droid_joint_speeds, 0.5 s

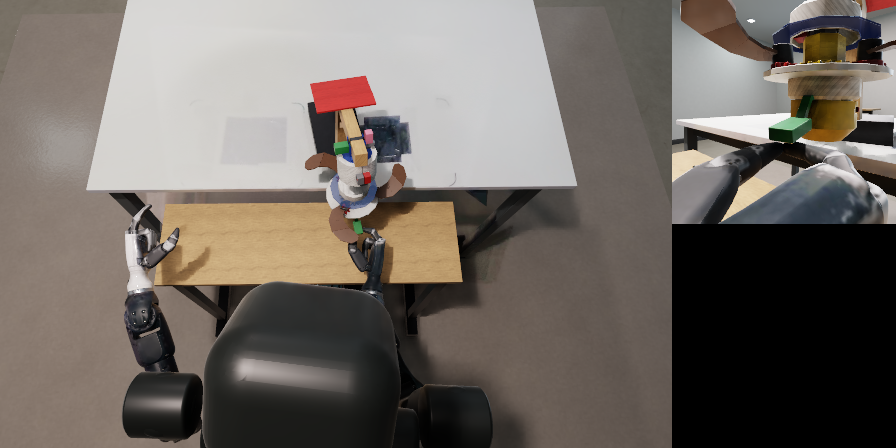R joints -1 2 24 14 2 -20 -32, 421 -70 38, 68 69 25, 71 -71 0, 0, tips -2 99 165, 6 127 168, -6 102 117, -26 105 118, -44 107 116. L joints 6 15 28 -11 -13 0 -11, 384 369 143, 78 -59 22, 57 81 15, 75, tips -6 61 181, -5 152 188, 9 98 122, 27 101 123, 45 104 119. Camera 12 -37 1085, 37 1 -93, 4 -100 0

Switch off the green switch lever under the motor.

[0.02, 0.00, 0.00, -0.24, -0.01, 0.22, -0.01, 1.00, 0.000, 0.000, 0.000, 0.000, 0.000, 0.000, 0.000, 0.000, 0.000, 0.000, 0.000, 0.000, 0.000, 0.000, 0.000, 0.00, 0.00, 0.00, 0.00, 0.00, 0.00, 0.00, 0.13, 0.000, 0.000, 0.000, 0.000, 0.000, 0.000, 0.000, 0.000, 0.000, 0.000, 0.000, 0.000, 0.000, 0.000, 0.000]
